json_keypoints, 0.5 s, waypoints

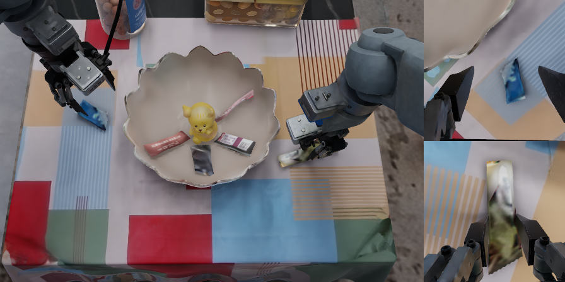R 483 -203 15, -5 15 -99, 94 33 0, 29. L 544 186 112, -11 -24 -96, -71 70 -9, 65. Camera 149 -1 868, 39 -2 -92, -1 -100 2
{"right": {"points": [488.6, -220.7, 133.9, 459.7, -210.9, 15.3, 505.8, -194.9, 15.4]}, "left": {"points": [557.4, 214.5, 228.2, 514.2, 215.2, 108.5, 574.7, 156.1, 116.4]}}

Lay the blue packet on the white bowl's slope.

{"right": {"points": [489.5, -221.1, 135.9, 474.5, -206.6, 17.4, 493.4, -199.9, 17.5]}, "left": {"points": [588.9, 259.2, 169.4, 532.7, 249.1, 55.4, 607.0, 205.7, 55.1]}}
